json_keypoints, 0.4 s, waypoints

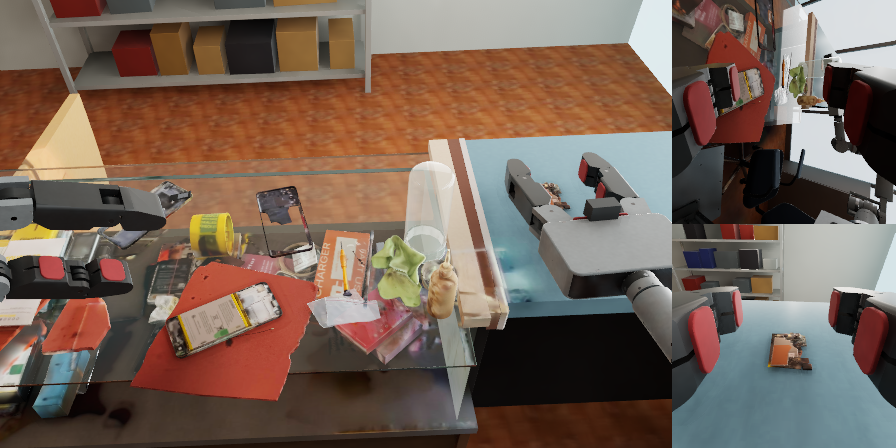R 732 -367 51, 99 5 -16, 5 -100 0, 106. L 493 252 161, 40 -76 -51, 2 -55 83, 106. Camera -3 -2 676, 71 0 -71, -3 -100 -3
{"right": {"points": [614.0, -372.8, 70.4, 729.2, -304.0, 51.2, 735.4, -429.9, 51.3]}, "left": {"points": [445.1, 343.5, 222.0, 493.8, 217.3, 213.1, 491.5, 286.7, 108.0]}}

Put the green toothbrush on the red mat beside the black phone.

{"right": {"points": [577.2, -470.6, 147.5, 651.1, -364.3, 107.7, 706.5, -477.4, 107.4]}, "left": {"points": [445.0, 343.3, 221.8, 493.7, 217.1, 212.8, 491.4, 286.6, 107.7]}}
